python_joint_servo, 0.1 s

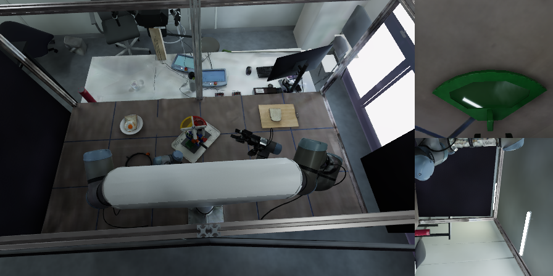R joints 34 -85 109 28 90 -68, 378 -203 471, 34 92 21, -8 -19 98, 87. L joints -19 -113 -112 -61 -114 -16, 206 284 61, -31 39 -87, -78 -63 0, 28. Camera -192 -6 1651, 42 -3 -91, -7 -100 0
right.servo_j([0.602, -1.486, 1.906, 0.486, 1.574, -1.191])
right.gripper.move(0.087)
left.servo_j([-0.329, -1.978, -1.947, -1.056, -1.992, -0.285])
left.gripper.move(0.028)

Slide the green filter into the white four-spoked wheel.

right.gripper.move(0.088)
left.servo_j([-0.337, -1.997, -1.904, -1.070, -2.004, -0.280])
